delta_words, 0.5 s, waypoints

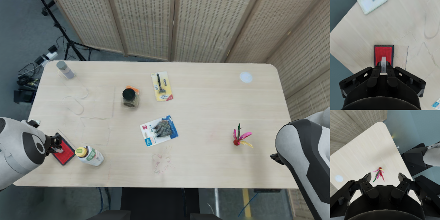R 401 620 125, 0 100 0, -51 0 -86, 85. L -476 818 148, 0 100 1, 65 -1 76, 13. Camera 882, 1 92 38, 100 -1 0

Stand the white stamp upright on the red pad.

R left 1 down 1 tipaway 0 close 1 L down 1 near 2 tipaway 0 open 31
